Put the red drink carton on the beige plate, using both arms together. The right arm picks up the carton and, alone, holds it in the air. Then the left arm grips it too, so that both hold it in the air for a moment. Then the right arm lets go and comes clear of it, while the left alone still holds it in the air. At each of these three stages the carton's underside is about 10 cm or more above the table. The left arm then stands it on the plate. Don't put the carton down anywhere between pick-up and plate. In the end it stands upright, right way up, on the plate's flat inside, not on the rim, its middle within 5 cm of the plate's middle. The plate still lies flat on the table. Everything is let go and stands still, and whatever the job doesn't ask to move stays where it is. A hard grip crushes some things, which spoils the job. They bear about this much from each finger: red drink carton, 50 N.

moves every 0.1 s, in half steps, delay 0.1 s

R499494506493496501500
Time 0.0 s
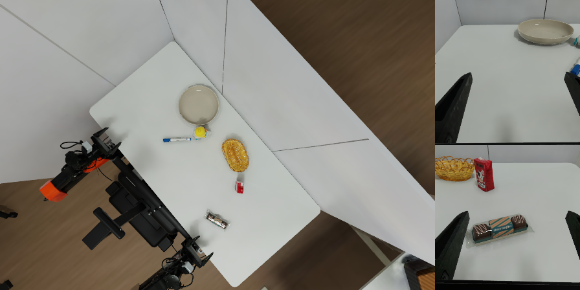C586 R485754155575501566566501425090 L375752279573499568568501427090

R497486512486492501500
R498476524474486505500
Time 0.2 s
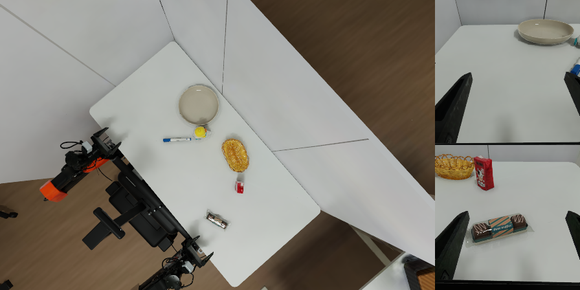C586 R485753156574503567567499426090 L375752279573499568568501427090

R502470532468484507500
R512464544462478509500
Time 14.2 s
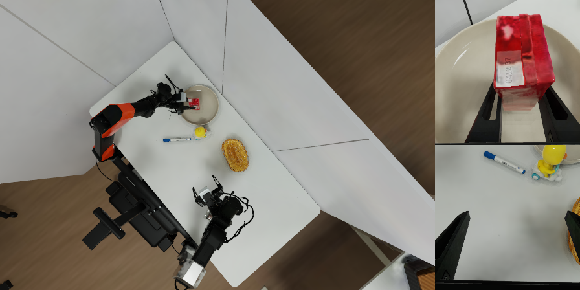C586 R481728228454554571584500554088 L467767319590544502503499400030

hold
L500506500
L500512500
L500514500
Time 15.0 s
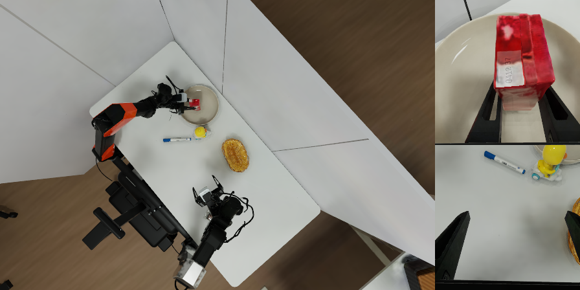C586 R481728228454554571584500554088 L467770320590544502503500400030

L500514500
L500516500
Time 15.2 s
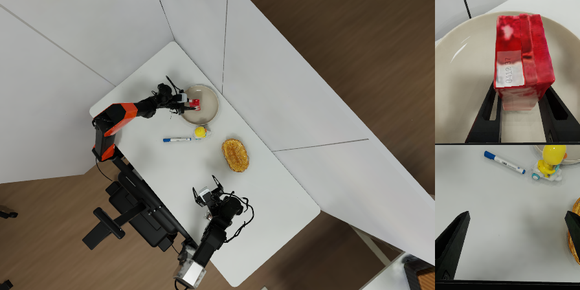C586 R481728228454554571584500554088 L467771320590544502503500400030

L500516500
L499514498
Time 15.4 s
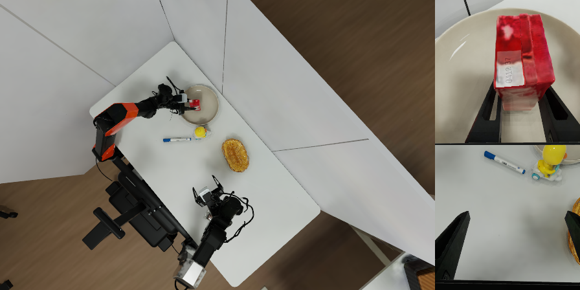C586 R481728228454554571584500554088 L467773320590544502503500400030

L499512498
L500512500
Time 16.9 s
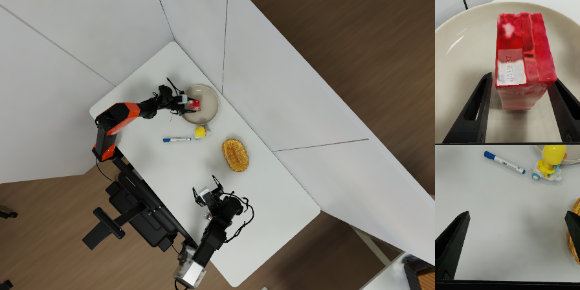C586 R481728228454554571584500554088 L467774320590543502503500400053

hold
hold
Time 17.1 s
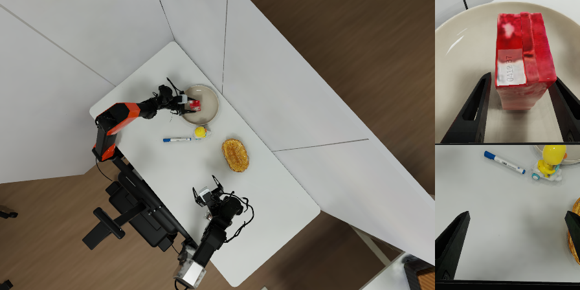C586 R481728228454554571584500554088 L467774320590543502503500400053

hold
L483490501500500500537
L464480500500500500537
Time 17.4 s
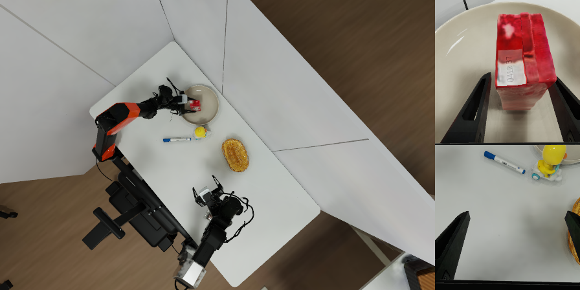C586 R481728228454554571584500554088 L467774319590543502502500400060

L437456501500498500523
L420430501502498499505
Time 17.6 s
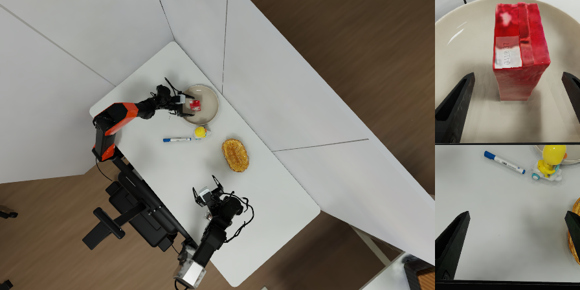C586 R481728228454554571584500554088 L462772319590544502503498400089

L426420502
L440420504
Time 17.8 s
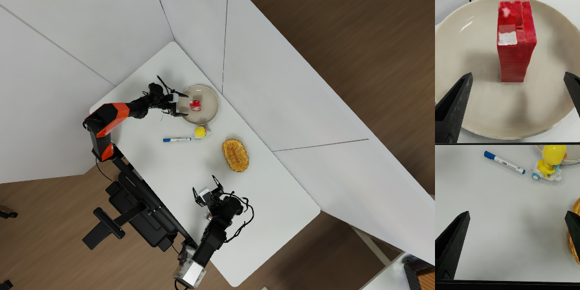C586 R481728228454554571584500554088 L454765319590544502503498400089

L460440501
L474456502
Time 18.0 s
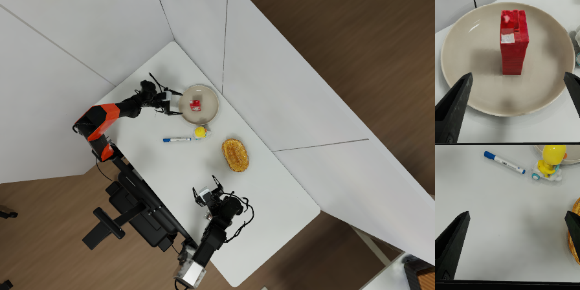C586 R481728228454554571584500554088 L450760319590544502503498400089

L487476500
L494488502
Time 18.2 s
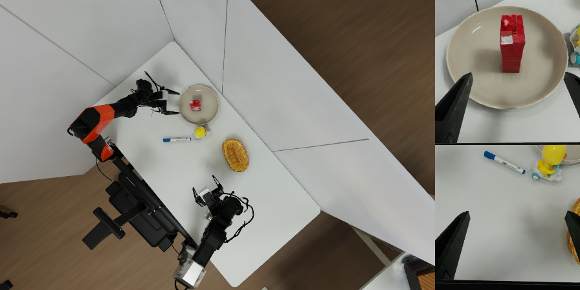C586 R481728228454554571584500554088 L449758319590544502503499400089

L497496502
L497498502
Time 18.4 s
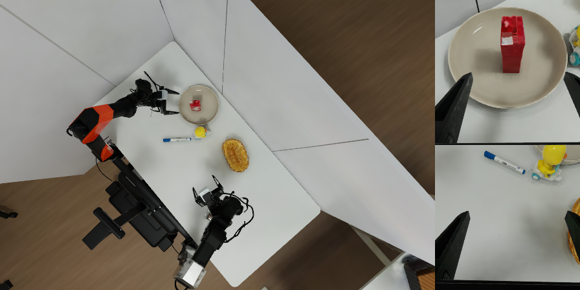C586 R481728228454554571584500554088 L449757319590544502503499400089

L498498504
L498498501
hold
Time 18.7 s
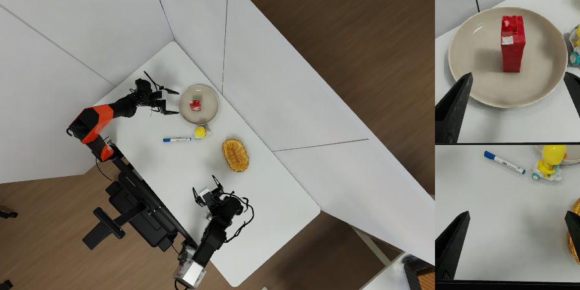C586 R481728228454554571584500554088 L448757319590544502503499400089

hold
hold
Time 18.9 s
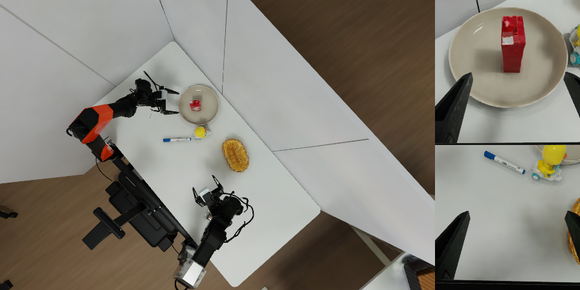C586 R481728228454554571584500554088 L448757319590544503503499400089

hold
hold
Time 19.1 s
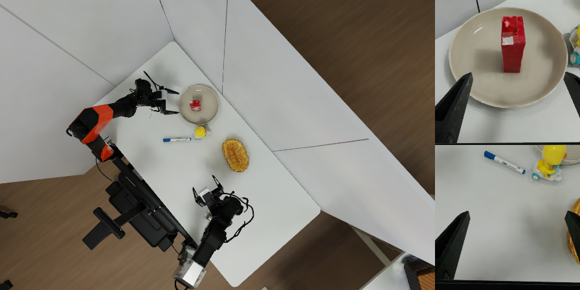C586 R481728228454554571584500554088 L448757319590544503503499400089

hold
hold
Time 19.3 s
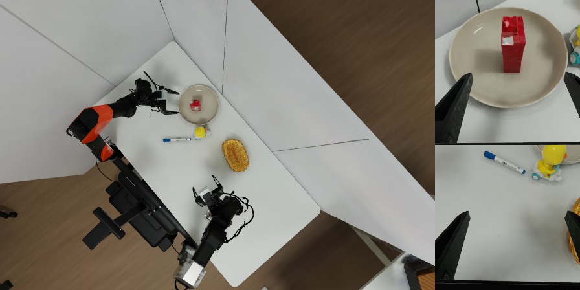C586 R481728228454554571584500554088 L448757319590544503503499400089

hold
hold
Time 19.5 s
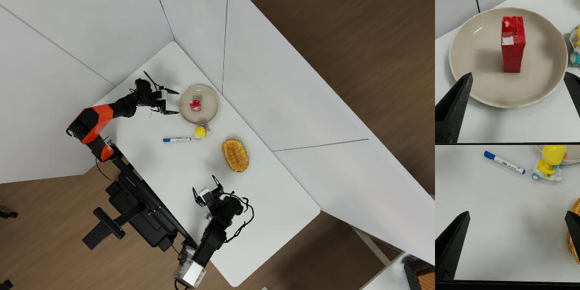C586 R481728228454554571584500554088 L448757319590544503503499400089

hold
hold
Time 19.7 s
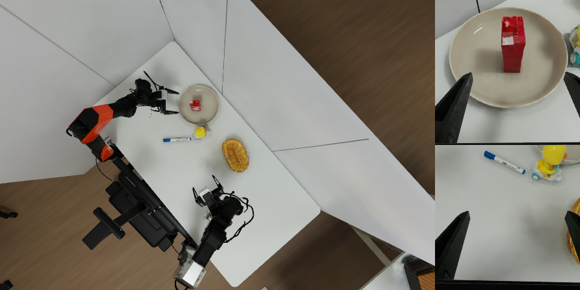C586 R481728228454554571584500554088 L448757319590544503503499400089

hold
hold
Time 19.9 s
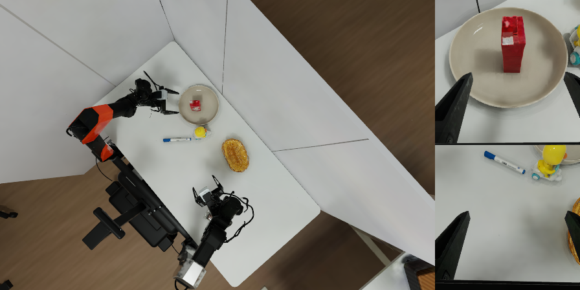C586 R481728228454554571584500554088 L448757319590544503503499400089

done
